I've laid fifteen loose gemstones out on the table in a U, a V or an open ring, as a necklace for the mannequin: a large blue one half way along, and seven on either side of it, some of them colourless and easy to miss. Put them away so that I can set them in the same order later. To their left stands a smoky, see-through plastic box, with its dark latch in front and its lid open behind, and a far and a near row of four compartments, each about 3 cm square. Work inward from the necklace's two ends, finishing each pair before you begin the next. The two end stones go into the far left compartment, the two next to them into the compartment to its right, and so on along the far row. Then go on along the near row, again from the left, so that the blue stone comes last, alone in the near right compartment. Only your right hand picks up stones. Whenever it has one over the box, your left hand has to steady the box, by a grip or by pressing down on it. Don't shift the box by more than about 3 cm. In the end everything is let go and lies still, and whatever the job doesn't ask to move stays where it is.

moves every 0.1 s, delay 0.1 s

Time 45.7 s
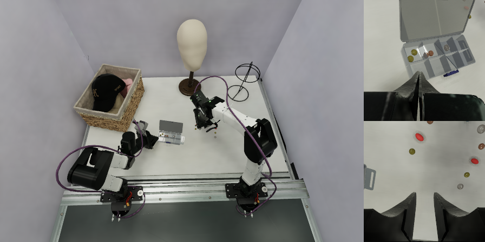C558 R530716373495595530598499519026 L467727364560531574579461452000

R549538484482489496500 L495515494493498502500
R528538486484490498500 L495515494493498502500
R508528491489491499500 L495515494493498502500
R499521492492493500500 L495515494493498502500
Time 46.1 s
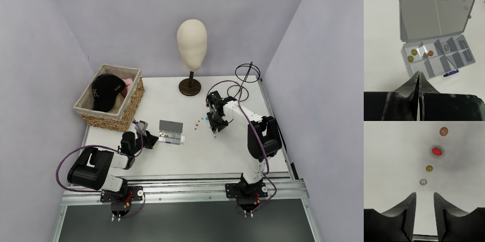C558 R547725371498599515597498524026 L467727364560531574579461452000

R499512493494495500500 L495515494493498502500
R499507495496497500500 L495515494493498502500
R499507495496498500500 L495515494493498502500
R499506495496498500500 L495515494493498502500
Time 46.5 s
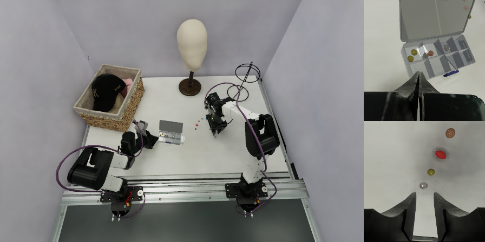C558 R547727371498599512596498528026 L467727364560531574579461452000

R499512495496499500500 L495515494493498502500
R500517496497499500500 L495515494493498502500
R500518497 L495515494493498502500
R500516498 L495515494493498502500
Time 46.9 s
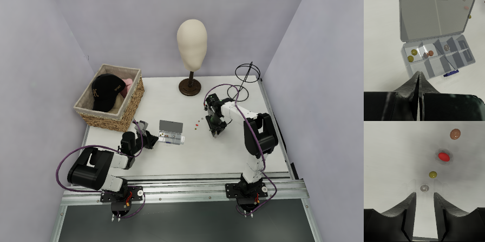C558 R547730370498600510596499529026 L467727364560531574579461452000

R499511500 L495515494493498502500
R499508501 L495515494493498502500
R500505501 L494515494493498502500
R500504499 L494515494493498502500
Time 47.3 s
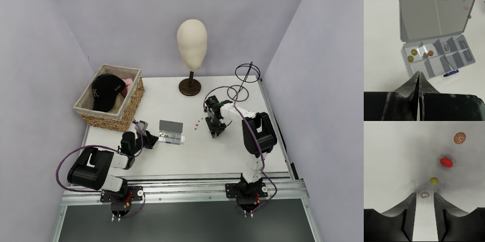C558 R547733370498600510596499529026 L467727364560531574579461452000

R500503499 L495515494493498502500
R500503498 L495515494493498502500
R501503498 L495515494493498502500
R501503498 L495515494493498502500
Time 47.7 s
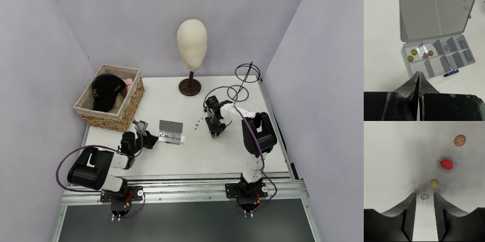C558 R547734370497599510596500529026 L467727364560531574579461452000

R500502498 L495515494493498502500
L495515494493498502500
L495515494493498502500
L495515494493498502500
L495515494493498502500
L495515494493498502500
L495515494493498502500
R500503499500500500475 L495515494493498502500
R500505499500500500475 L494515494493498502500
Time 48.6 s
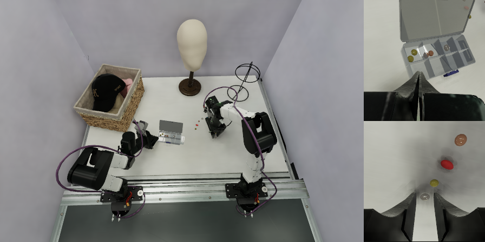C558 R547734370497600509596500529022 L467727364560531574579461452000

R501505499500500499483 L495515494493498502500
R503505500500500498489 L495515494493498502500
R504490500500500498489 L495515494493498502500
R504476500500500498489 L495515494493498502500
R494459500503501499490 L495515494493498502500
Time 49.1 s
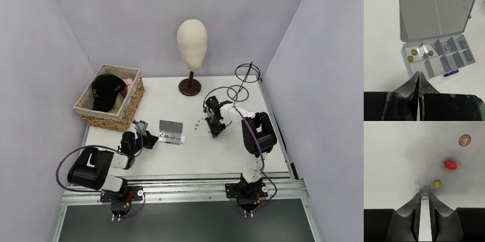C558 R546734369496600509596501529012 L467727364560531574579461452000

R483443502507502500490 L495515494493498502500
R456439507514503503490 L495515494493498502500
R435440508518504505490 L495515494493498502500
R421454507520506506490 L495515494493498502500
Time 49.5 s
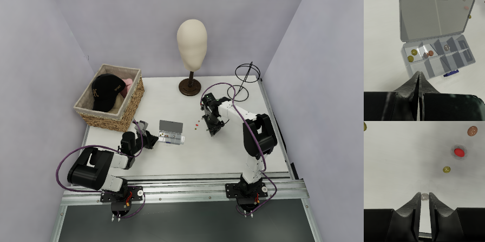C558 R539725369496599512595501531012 L467727364560531574579461452000

R417466507521509507490 L494515494493498502500
R417477510522512507490 L494515494493498502500
R415484516523513508490 L495515494493498502500
R414491521524513509490 L495515494493498502500
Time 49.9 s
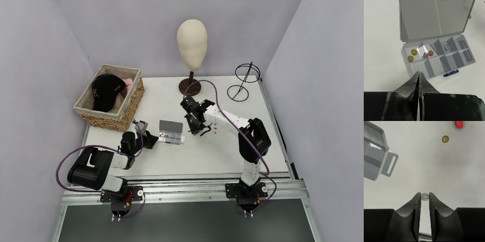C558 R513718366490596527595501532012 L467727364560531574579461452000

R414494522524513510490 L495515494493498502500
R432498523522513510490 L495515494493498502500
R448500524521512510490 L495515494493498502500
R470494523517511508490 L495515494493498502500
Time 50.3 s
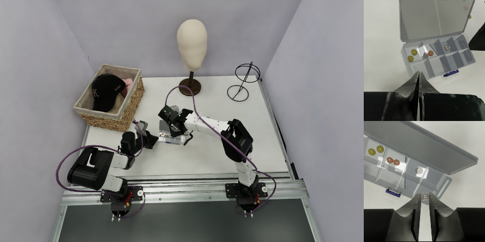C558 R490723365487590541596500528012 L467727364560531574579461452000

R484487523513509507490 L495515494493498502500
R492485519510507505490 L495515494493498502500
R495486516508506504490 L495515494493498502500
R496487514507505503490 L495515494493498502500
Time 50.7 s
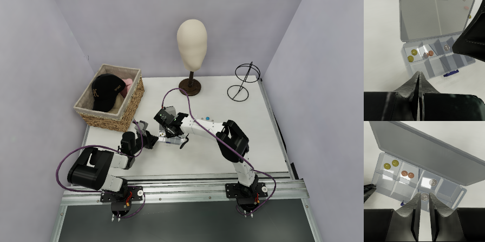C558 R485724368486586549597502524012 L467727364560531574579461452000

R497487513506505503490 L495515494493498502500
R498495511504504501490 L495515494493498502500
R498503507502502499490 L495515494493498502500
R498509505 L495515494493498502500
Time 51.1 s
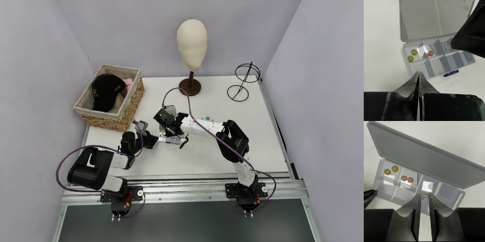C558 R485723369487585552598502521012 L467727364560531574579461452000

R499514502499500498490 L495515494493498502500
R499510502 L494515494493498502500
R500505501 L494515494493498502500
L495515494493498502500
